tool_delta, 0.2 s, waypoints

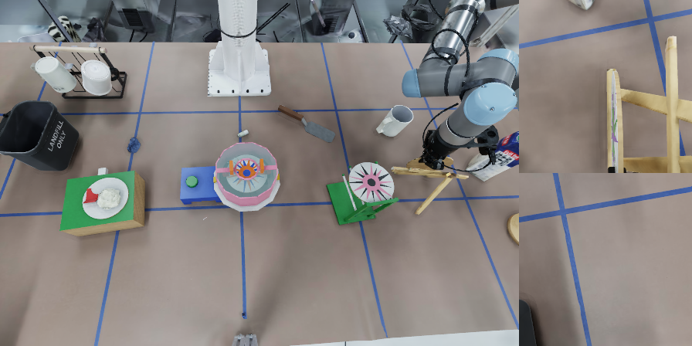R -891 616 370, -3 99 11, -99 -4 12, 87. L 556 688 373, 19 98 8, -11 10 -99, 5. Camera 823, 4 91 42, 100 -4 0

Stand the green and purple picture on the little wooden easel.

L500500500499501501508
